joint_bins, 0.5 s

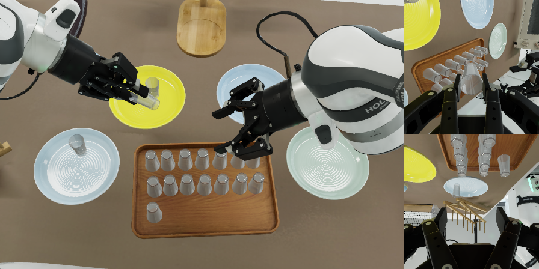R joints 36 -16 -2 -144 67 134 71, 352 -18 200, -7 76 -64, -100 -10 -1, 68. L joints -41 -17 19 -142 -55 129 20, 423 139 198, -1 -74 -67, -3 -67 74, 34. Camera -16 3 850, 49 1 -87, 6 -100 2

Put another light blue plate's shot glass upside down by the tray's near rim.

117 158 103 150 158 86 83 198 116 156 134 143 64 114 168 0
